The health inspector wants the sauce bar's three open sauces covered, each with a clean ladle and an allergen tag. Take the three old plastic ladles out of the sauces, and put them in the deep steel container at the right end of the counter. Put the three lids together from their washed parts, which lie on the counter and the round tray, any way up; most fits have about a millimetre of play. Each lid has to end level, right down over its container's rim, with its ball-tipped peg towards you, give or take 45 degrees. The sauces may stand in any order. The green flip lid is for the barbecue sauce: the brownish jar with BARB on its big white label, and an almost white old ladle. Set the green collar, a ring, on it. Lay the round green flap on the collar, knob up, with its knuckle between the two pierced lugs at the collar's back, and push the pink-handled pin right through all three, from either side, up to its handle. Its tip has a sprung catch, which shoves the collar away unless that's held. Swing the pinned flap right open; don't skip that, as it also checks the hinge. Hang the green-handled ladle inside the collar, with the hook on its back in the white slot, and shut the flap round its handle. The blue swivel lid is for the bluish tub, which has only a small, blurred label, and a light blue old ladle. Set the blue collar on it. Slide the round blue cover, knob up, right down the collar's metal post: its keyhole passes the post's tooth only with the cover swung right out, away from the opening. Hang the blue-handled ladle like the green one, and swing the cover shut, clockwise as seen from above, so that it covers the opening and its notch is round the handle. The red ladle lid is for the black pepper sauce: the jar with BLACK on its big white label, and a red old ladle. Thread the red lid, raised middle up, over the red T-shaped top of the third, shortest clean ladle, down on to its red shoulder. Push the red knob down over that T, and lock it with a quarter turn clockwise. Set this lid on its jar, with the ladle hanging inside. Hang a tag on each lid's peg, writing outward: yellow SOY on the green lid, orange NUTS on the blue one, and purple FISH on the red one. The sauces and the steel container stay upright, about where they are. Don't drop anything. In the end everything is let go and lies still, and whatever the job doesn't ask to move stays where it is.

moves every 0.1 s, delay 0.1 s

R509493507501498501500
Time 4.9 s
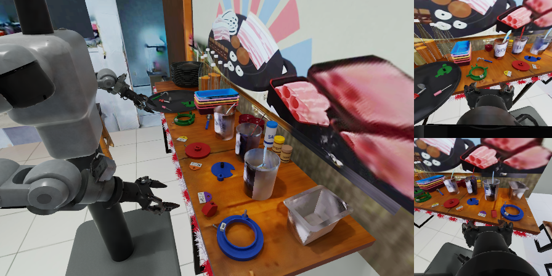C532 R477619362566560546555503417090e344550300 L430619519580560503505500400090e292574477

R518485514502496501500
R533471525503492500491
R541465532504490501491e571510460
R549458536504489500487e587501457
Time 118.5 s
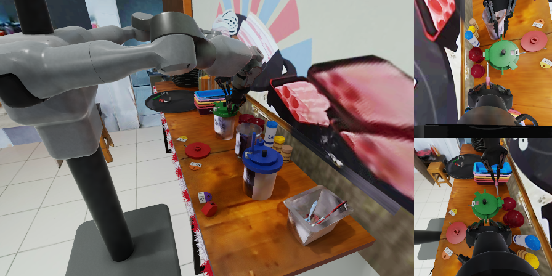C532 R530605477487587547596500526013e484516371 L532602525530595490407526474013e423517533

R499502500500500501487
R500501499500500501494
R500501499500500500494
R500501500500500500494
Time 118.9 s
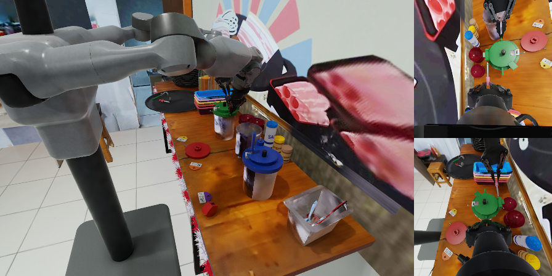C532 R530605477487587547596500527007e484517372 L532602525530595490407526474013e423517533

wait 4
L502500499
L503500497
L503500495
L501501494
L501501496
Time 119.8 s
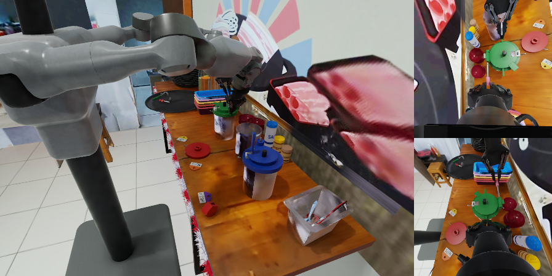C532 R530605477487587547596500527007e484517372 L533601524530595490407527474013e424517532

L501501495
L501501494
L501501495
L501501493
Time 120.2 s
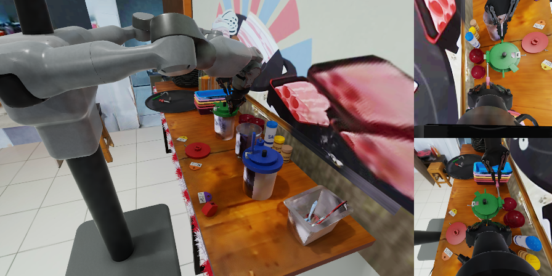C532 R530605477487587547596500527007e484517372 L533601522530595490407527474013e424517532

L502501493
L501501493
L501501493
L502500492
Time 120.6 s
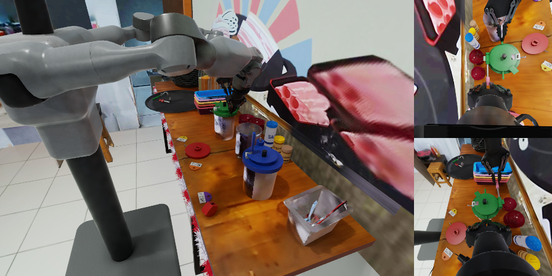C532 R530605477487587547596500526007e484517372 L534601521530595490407527474013e425517531

L503500491
L502500493
L501500494
L502500493
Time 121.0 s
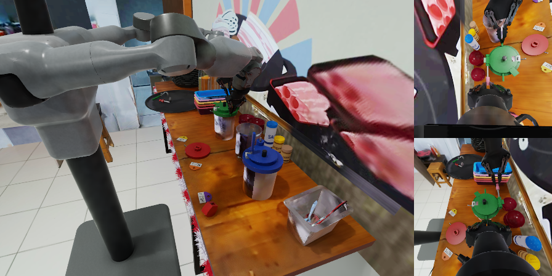C532 R530605477487587547596500526007e484517372 L534601519530595490407527474013e425517531

L502500492
L502500493
L501501493
L501501492
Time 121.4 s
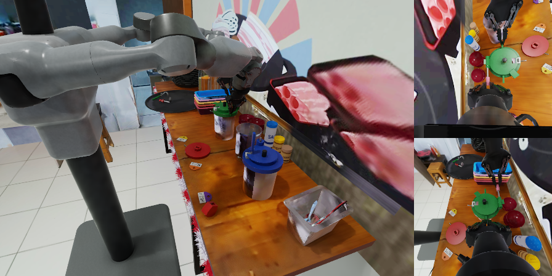C532 R530605477487587547596500526007e484517372 L535601517530595490407527474013e426517530

L502501491
L501501492
L501501492
L501501492
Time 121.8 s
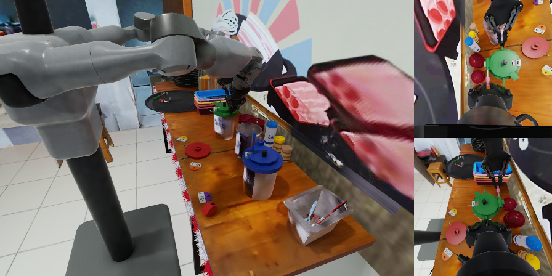C532 R530605477487587547596500526007e484517372 L535601515530595490407527474013e427517529

L502500492
L502500492
L502501492
L501500492
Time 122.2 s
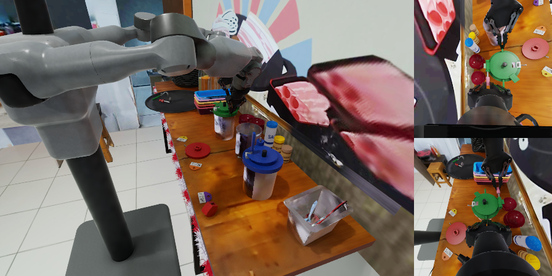C532 R530605477487587547596500526007e484517372 L536601513530595490407527474013e427517529

L501500492
L502500492
L502500491
L502500491
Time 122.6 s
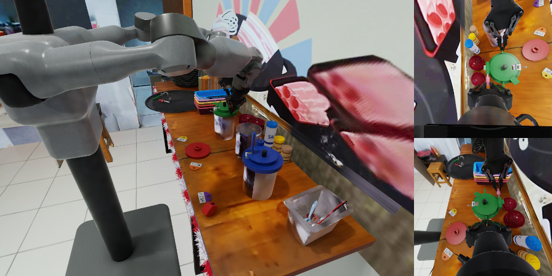C532 R530605477487587547596500527007e484517372 L536601511530595490407527474013e428517528

L502500492
L502500491
L501500494
L501500493e502505499
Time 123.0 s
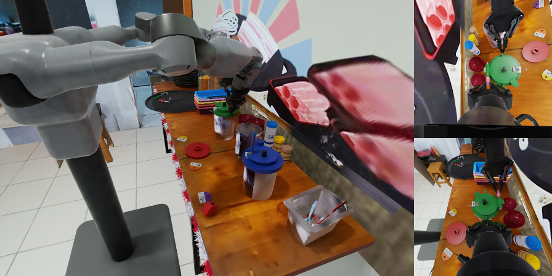C532 R530605477487587547596500527007e484517372 L537601509530595490407527474013e429517527

L501500492e503506498
L502500491
L501500493
L501500493
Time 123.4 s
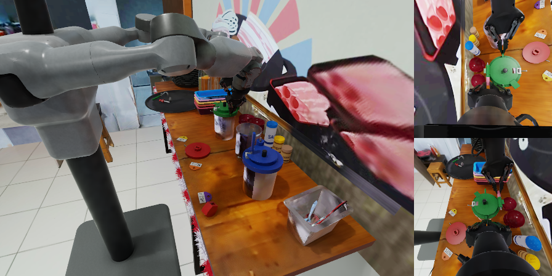C532 R530605477487587547596500526007e484517371 L537601509530595491407527474013e429518527

L501500493
L501500494
L501500494
L501500494
L500500494
L500500494
L500500494
L500500495
R500500500500500500514 L500500495499501501514
R500500500500500500514 L500500495499501501514
R500500500500500500511 L500501495499500500511
R501497501 L499502501
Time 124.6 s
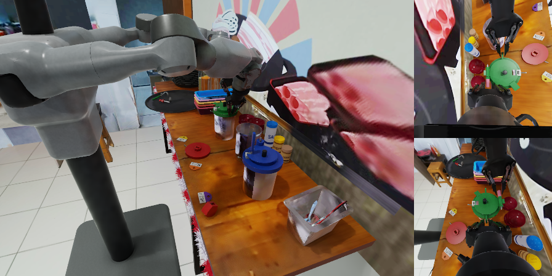C532 R530606477487587547596501527019e484517371 L538601507530595490407526475025e430518527

R501497501 L499502501
R501497501
R501497501
R500498501
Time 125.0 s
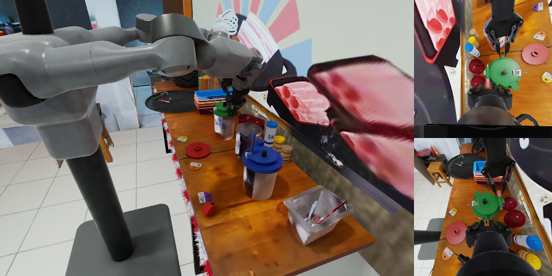C532 R530606477487587547596500527019e484517371 L538601507530595490407526474025e429518527

hold
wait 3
R501492496 L496489502
R502484492 L492477504
R505477488 L489470504501501497500
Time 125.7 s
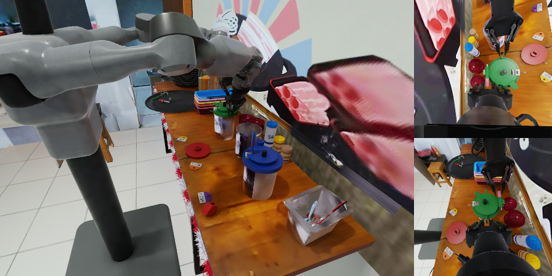C532 R530603476487587547596500527019e484515370 L536597508529595490407526474025e427517529

R505476486 L487472502501503495500
R505480488 L481487499501507489500
R504486491 L478498497502509482500
R502494495 L468508494502512479500
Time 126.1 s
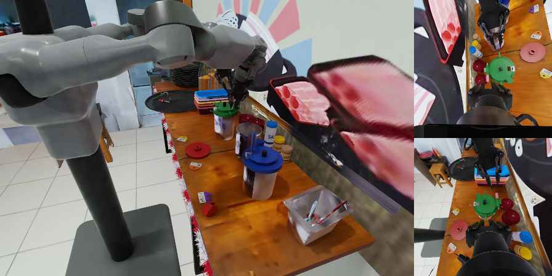C532 R531595472487587548596500527019e484511367 L530591511545589490412542480025e412515539

R501499497 L465509488502514477500
R500501498 L463511489502514477495e430532530
R500501498 L463512489502514477495e431532522
L464511490501513476494
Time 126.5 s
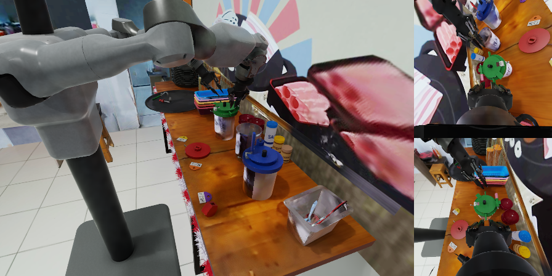C532 R531595472487587547596500527019e483511366 L518594510571568482431572497022e385525552

L464511490502513476500
L465513492502512479500
Re499494502 L469512493501511481500
Re499494502 L478509497501507486500
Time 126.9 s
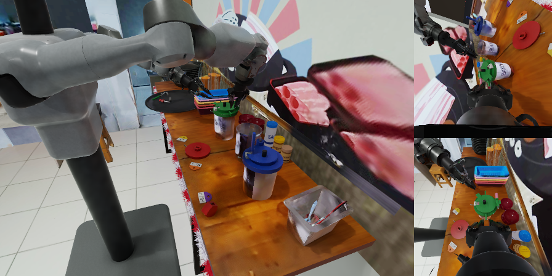C532 R532595471487587547596500526019e483510366 L508595508585544472457590509019e366531554

L483510499501504491500
L492503497500503495500
L496504499
hold
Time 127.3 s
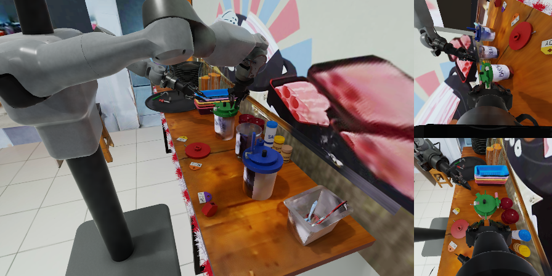C532 R532595471487587547596500526019e483509367 L502598507588534467468594511019e360533554

hold
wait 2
L510503496501500500500
L520507492502500500500
L523509490
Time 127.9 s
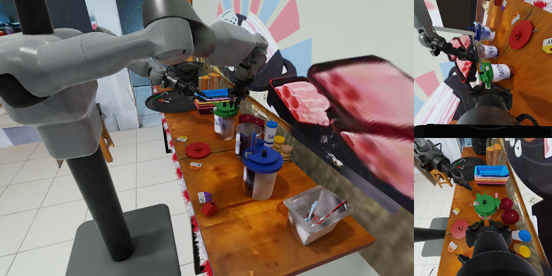C532 R532595471487587547596500527019e483509367 L506599506588534467468594513019e364533554

L521509493
L516506495500501501500
L512503496499501502500
L507493500495504506500
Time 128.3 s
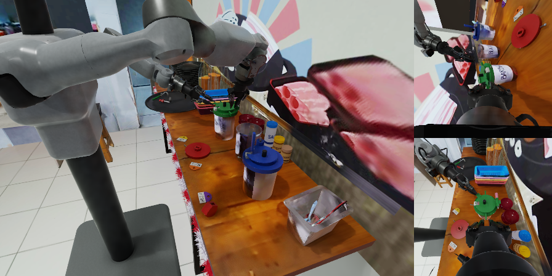C532 R532595471487587547596500527019e483509367 L513602503587536466467593513019e372534554

L503484500491507510500
L506476506490507510500
L506477506489507510500
L508478506488505511500e510500499
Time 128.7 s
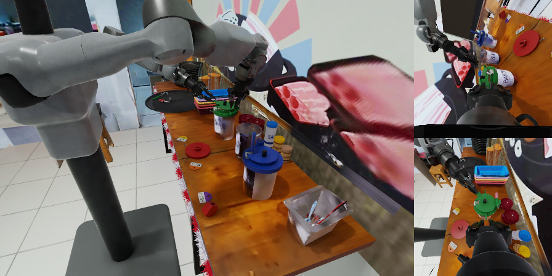C532 R532595471487587547596500527019e483509367 L513597502577542452454589504019e374532554

L510479507487504511500e514502498
L511480506486504510500
L512483508487503511500
L513484508487502511500
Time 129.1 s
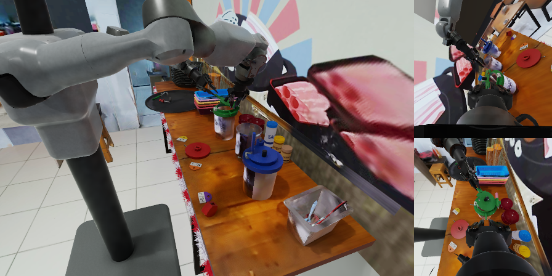C532 R532595471487587547596500527019e483509367 L516588503564543436437577489019e382532553

L514484508486501510500
L514487509486500511500
L515488509486499511500
L516489508486498511500e524513492
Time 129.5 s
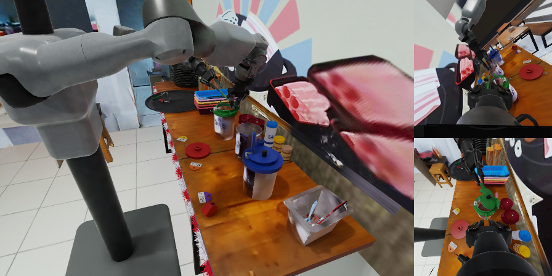C532 R532595471487587547596500527019e483509367 L520582504557538427427564476019e391531551

L516492508486497512500e523516491
L517492508486496512500
L517493508486496512500
L517494508487495512500
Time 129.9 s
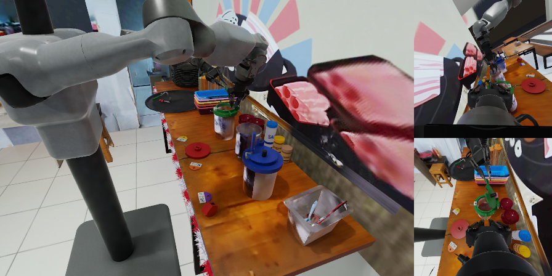C532 R532595471487587547596500527019e483509367 L527578506553531421418541461019e401536547

L517496508487494512500
L516496507487493513500
L516499506488493513500
L516499505489493513500
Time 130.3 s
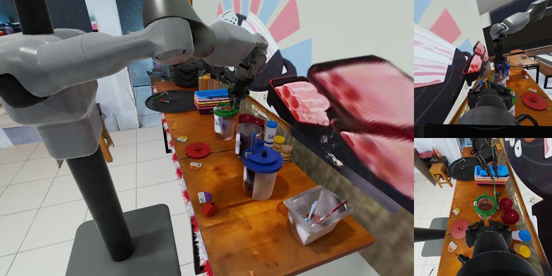C532 R532595471487587547596500527019e483509367 L533576508555527421416519449019e408538543

L516500505489493513500
L515500505489492513500e510509492
L514502505491492512500e507508494
L509501503494495507500
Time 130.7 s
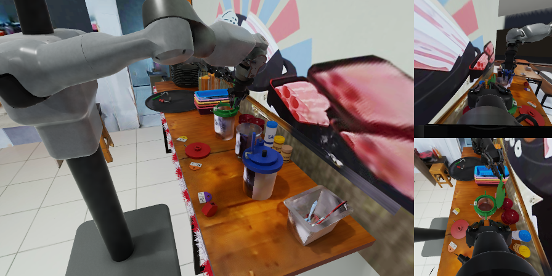C532 R532595471487587547596500527019e483509367 L540577510559525423422492438019e413540540

L507500502495496506500
L507502502495495507500
L507501501496496506500
L505501499497497506500
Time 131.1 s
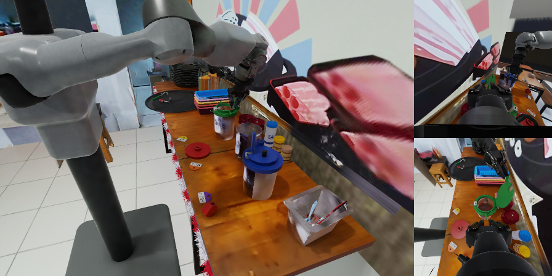C532 R532595471487587547596500527019e483509367 L542577511561526425427481434019e415541539

L504500500498498504500
L504500500497498504500
L505501500497497505500
L505501501497497504500
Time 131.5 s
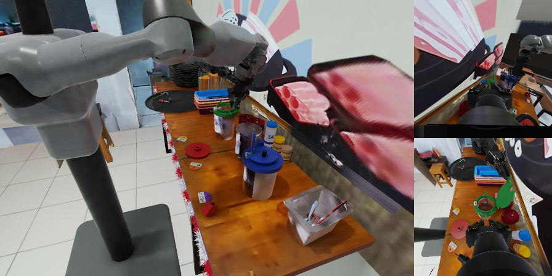C532 R532595471487587547596500527019e483509367 L544577512563527427432473432019e416541538

L502500499
hold
hold
hold
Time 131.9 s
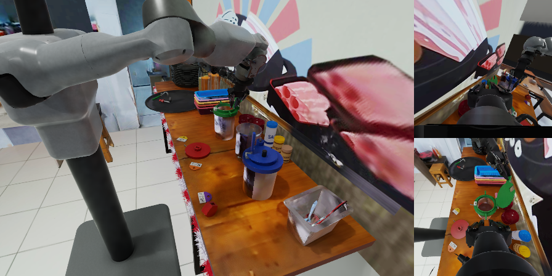C532 R532595471487587547596500527019e483509367 L545577511563527427433471431019e415541539

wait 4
L493497508
L486494516
L479493524503499500500
L474495524506499501500
L464503522515498502500
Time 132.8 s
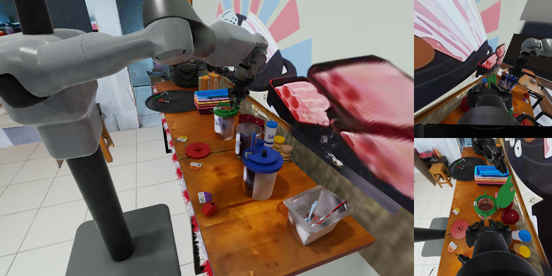C532 R532595471487587547596500527019e483509367 L537575520564530429435473429019e405538544

L456510520524497502500
L449510515527498502500
L448511512527499502500e439491516
L448513514527500502500e443496510
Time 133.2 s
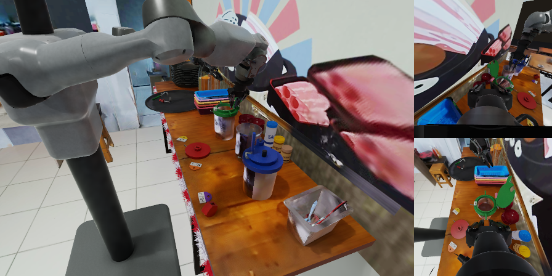C532 R532595471487587547596500527019e483509367 L518581532566556451440500420019e383531552

L449511517526500501500
L449512520527503502500
L447515523527505503500
L448516526526507503500
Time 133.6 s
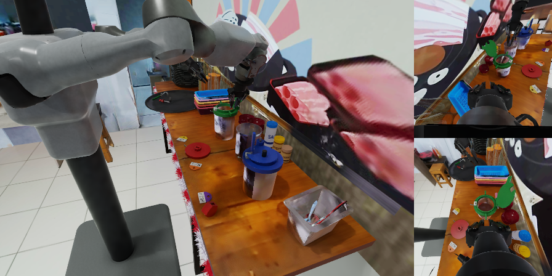C532 R532595471487587547596500527019e483509367 L499586542564572473439526425019e364530554

L448518529526508504500
L449518531526509505500
L450518531525511505500
L450519533524512505504
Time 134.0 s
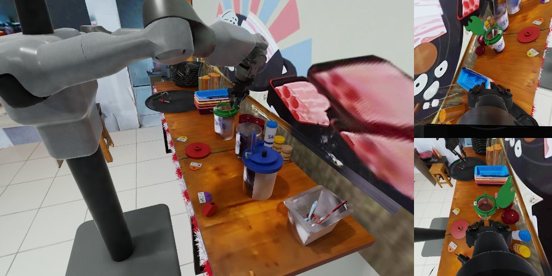C532 R532595471487587547596500527019e483509367 L475594559557582499428550452019e345530551

L450520535524512506500
L450521535524512506505
L450521534524512506500
L449521534524511506500e462486482
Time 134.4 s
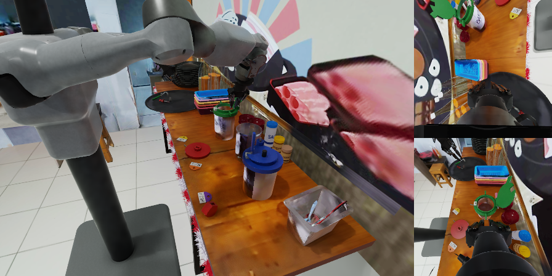C532 R532595471487587547596500527019e483509367 L457601573553583518419556481023e331531547

L449521534523512506500e465479481
L449521536524512507500
L448522537524511507500
L448524535522513507500
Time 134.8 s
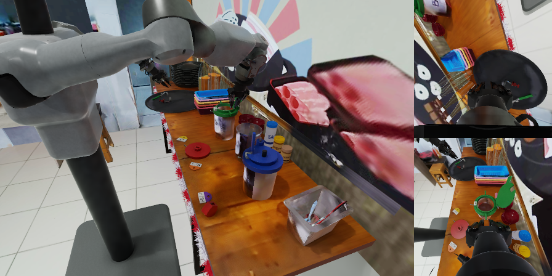C532 R532595471487587547596500527019e483509367 L435608591552575541415548520024e317523538

L447525538521513508500
L447526544519513510505e497476495
L448526545517514512505e506477501
L451524551514515515505
